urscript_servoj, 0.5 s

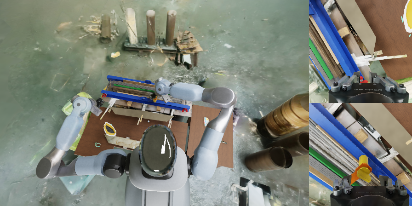R joints 58 70 -89 95 -32 38 -35, 534 40 700, 32 22 -92, -59 81 -1, 63. L joints 86 -11 -73 -117 15 -18 77, 437 414 743, 50 -5 -87, -66 63 -41, 21. Camera -101 0 1794, 46 3 -88, 4 -100 -2
servoj([1.0108, 1.2304, -1.5603, 1.6642, -0.5567, 0.6637, -0.6025]) # right
rq_move(101) # right
servoj([1.5039, -0.1975, -1.2680, -2.0503, 0.2547, -0.3136, 1.3501]) # left
rq_move(203) # left

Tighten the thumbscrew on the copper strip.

servoj([1.0242, 1.2248, -1.6761, 1.4769, -1.5788, 0.6928, 0.5399]) # right
rq_move(97) # right
rq_move(206) # left
